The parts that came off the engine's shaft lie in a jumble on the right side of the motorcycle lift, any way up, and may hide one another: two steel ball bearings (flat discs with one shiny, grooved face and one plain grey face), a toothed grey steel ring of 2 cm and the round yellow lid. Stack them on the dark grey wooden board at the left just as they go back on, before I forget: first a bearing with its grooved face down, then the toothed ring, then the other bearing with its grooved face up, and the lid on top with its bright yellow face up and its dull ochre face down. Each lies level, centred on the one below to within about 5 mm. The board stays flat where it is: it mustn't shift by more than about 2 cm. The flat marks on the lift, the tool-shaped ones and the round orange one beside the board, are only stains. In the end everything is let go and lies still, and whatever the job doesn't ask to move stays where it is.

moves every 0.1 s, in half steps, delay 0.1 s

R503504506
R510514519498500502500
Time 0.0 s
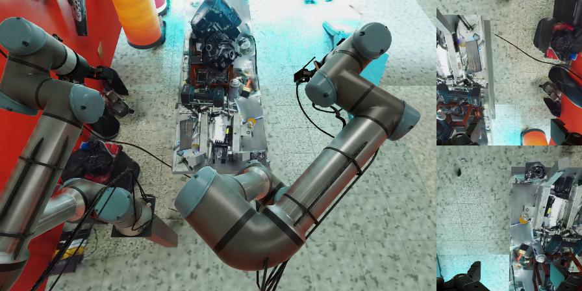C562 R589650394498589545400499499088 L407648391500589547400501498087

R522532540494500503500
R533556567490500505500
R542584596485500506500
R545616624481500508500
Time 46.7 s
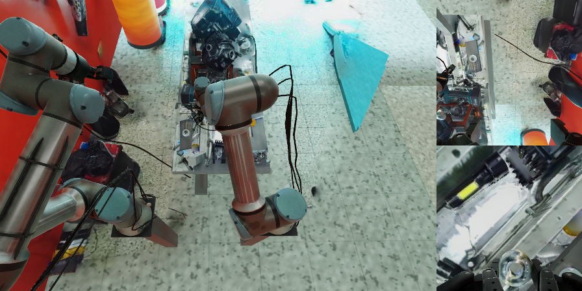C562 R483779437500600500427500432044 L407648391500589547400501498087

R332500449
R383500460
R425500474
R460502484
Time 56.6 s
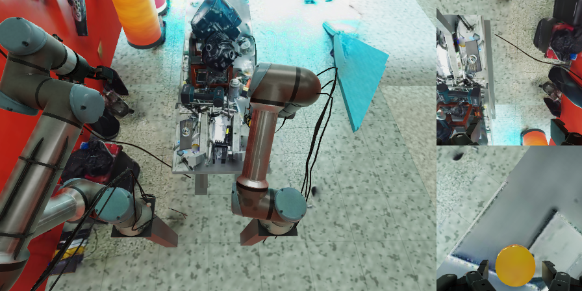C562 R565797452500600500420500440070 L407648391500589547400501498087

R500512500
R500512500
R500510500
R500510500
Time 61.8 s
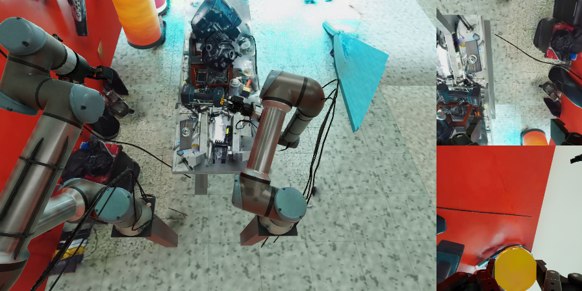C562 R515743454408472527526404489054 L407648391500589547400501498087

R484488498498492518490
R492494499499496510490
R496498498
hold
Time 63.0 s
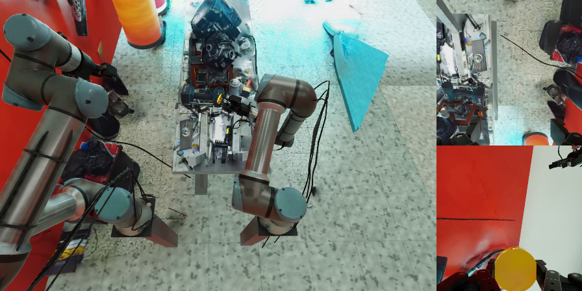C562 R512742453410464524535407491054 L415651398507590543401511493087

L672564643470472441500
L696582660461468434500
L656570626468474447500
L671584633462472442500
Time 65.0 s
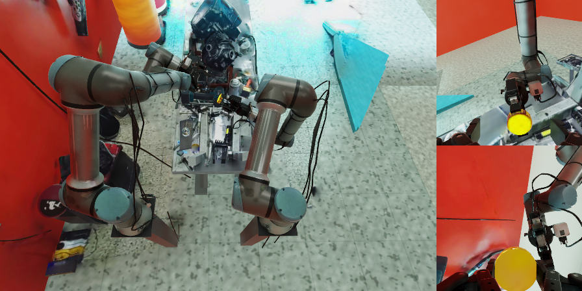C562 R513742453410464524535407491054 L504725455585550483469520407087

L546620493445490478500
L531588491460494484500
L519558494475496489500
L512534495485498494500
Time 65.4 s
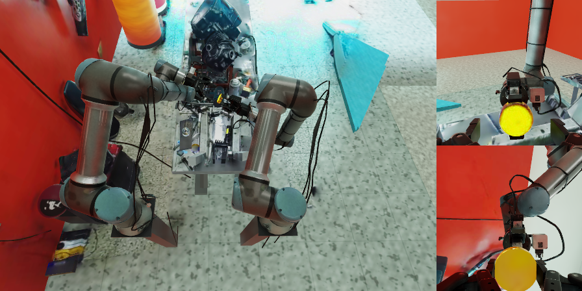C562 R513742453410464524535407491054 L509738454590538477474502403087

L506518497494500497500
L504510498
L502504500
hold
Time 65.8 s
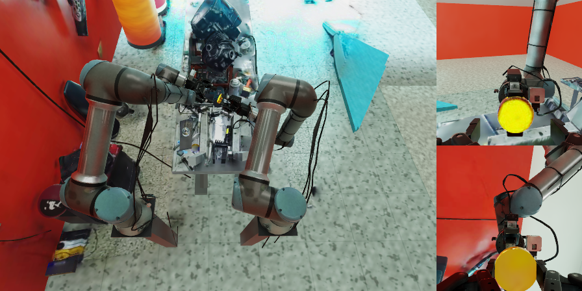C562 R513742453410464524535407491054 L509740454590536476474500403087

hold
hold
hold
hold
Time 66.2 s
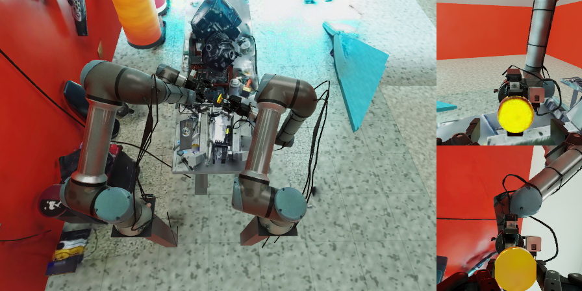C562 R513742453410464524535407491054 L510741454590536476474500403087

L508500497500500500484
L515500494500500500484
L521500492500500500484
L523502490
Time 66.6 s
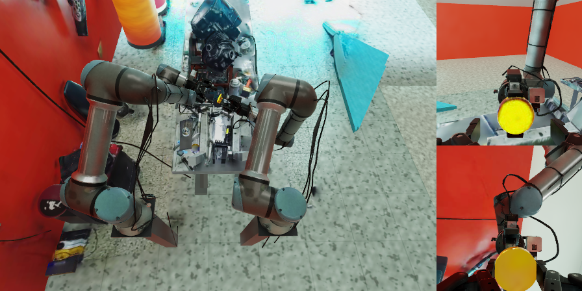C562 R513742453410464524535407491054 L511740454590536476474500403074

L523502490
L517504492
L517504492
L515506494
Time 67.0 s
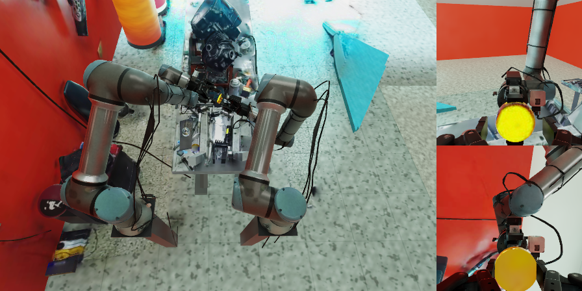C562 R513742453410464524535407491054 L514741453590536476474500403072

L515506494
L514506495
L514506497
L510506497
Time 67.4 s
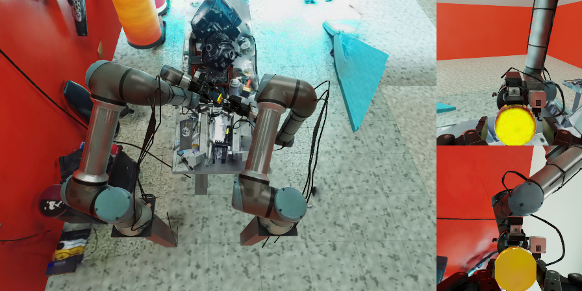C562 R513742453410464524535407491054 L515741452590536476474500403072

L508506497
L508504497
L506504499
L506502499500498500460
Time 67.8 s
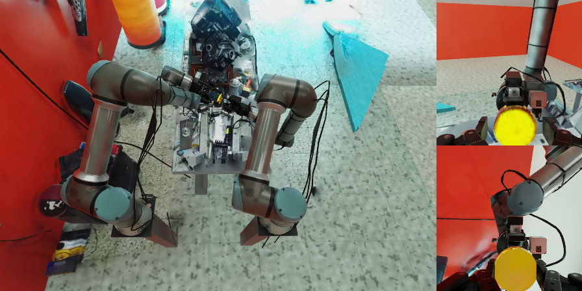C562 R513742453410464524535407491054 L516742452590536476474500403072

L504502500500498500460
L502502500500500500460
hold
L500502500500500500460
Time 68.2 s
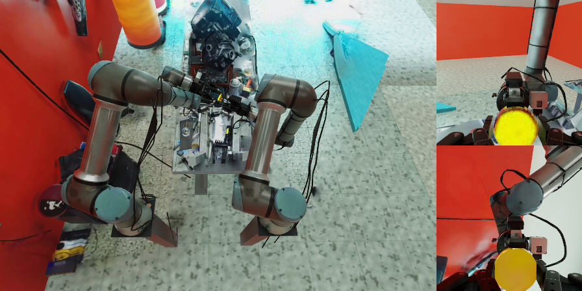C562 R513742453410464524535407491054 L517742452590536476474500403054

L500502500500500500460
R500500500500500500519 L500500500500500500460
R500500500500500500519 L500500500500500500460
R502500500500500500519
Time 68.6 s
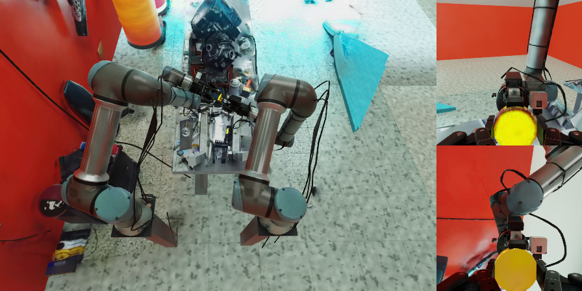C562 R513742453410464524535407491054 L517742452590536476474500403054

R502500500500500500519
R504500500500500500517 L498500500
R504502500 L496498500
R506502499 L494498501
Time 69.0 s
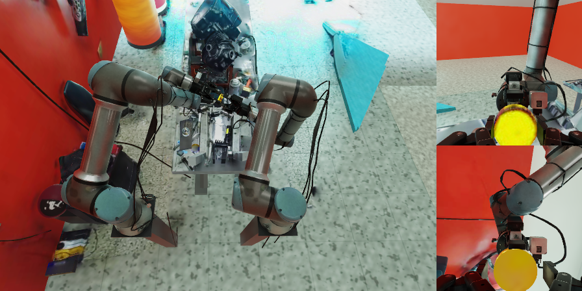C562 R513742453410464524535407491072 L517742452590536476474500403054

R508502499 L492498503
R508502499 L490496503
R508502499 L490494503
R508502499 L490492503
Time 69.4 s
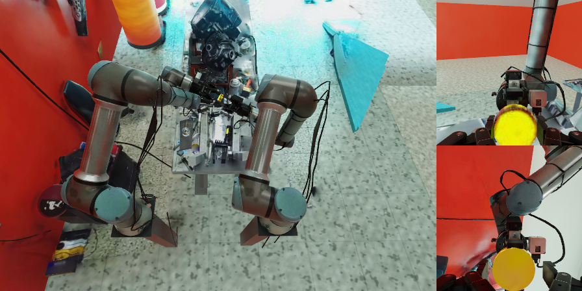C562 R514742453410464524535407491072 L516742452590536476474500403054

R508504499 L490492503
R508504499 L490492503
R510504499 L490492503
R508502499 L492492503
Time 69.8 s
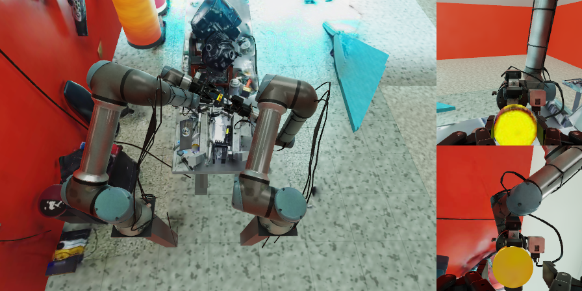C562 R514743453410464524535407491072 L515742452590536476474500403054

R506502499 L494492503
L496492502
L498494502
L498494500
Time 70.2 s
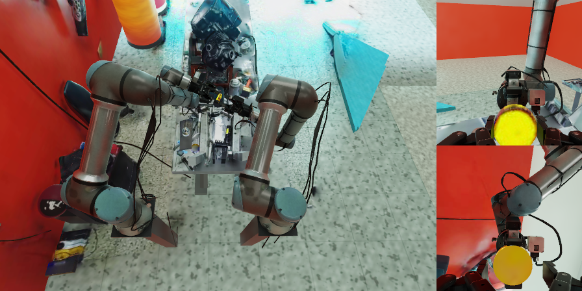C562 R515743453410464524535407491072 L515742452590536476474500403054

L498496500
hold
hold
hold
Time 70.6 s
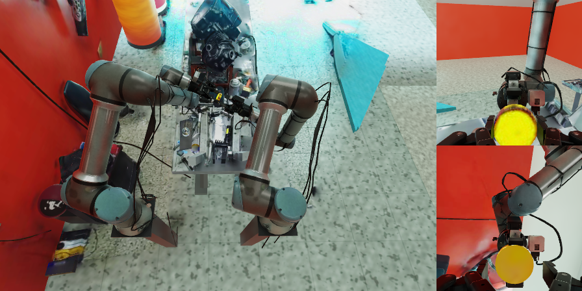C562 R515743453410464524535407491072 L514741452590536476474500403054

hold
L500506498500500502490
L497520494503500510490
L493540487506498519490
L484564480510498533490
L473588469513498545490
L456606460518500556490
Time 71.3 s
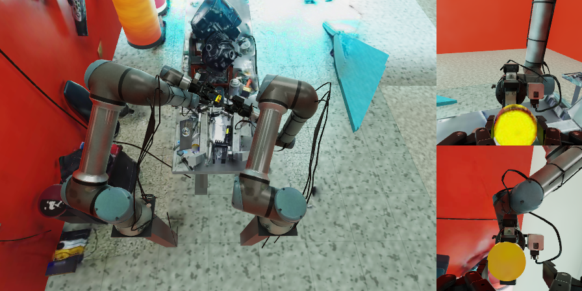C562 R515743453410464524535407491072 L512748450586547478475500403054

L437620452521502566490
L412628445524504576490
L389628441525506582490
L367622438527510588490
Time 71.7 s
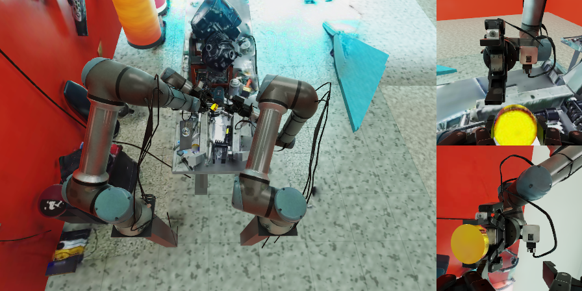C562 R515743453410464524535407491072 L503763444567572483474502404054

L347608438528512590490
L333592439528514590490
L325572442527516586490
L328552448527516582490
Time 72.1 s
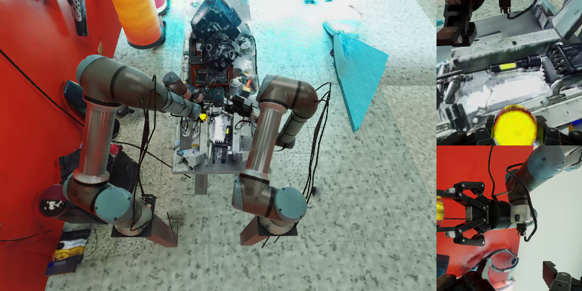C562 R515743453410464524535407491072 L487774438540591489469502405054

L336534455524518574490
L353520463521516564490
L378510471518514552490
L409504479512510539490
